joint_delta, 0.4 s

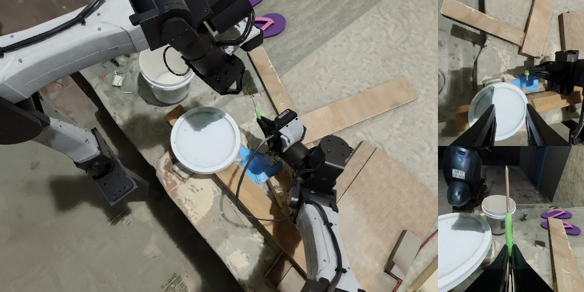R joints 36 127 78 29 -52 -19, 371 118 123, 1 98 -22, 100 0 5, 6. L joints -12 89 90 -68 11 -20, 336 201 230, 33 -26 -90, 4 -95 29, 35. Camera 141 2 744, 18 21 -96, 78 -62 1

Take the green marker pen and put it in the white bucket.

R512485518518476501494 L491473483562537475501
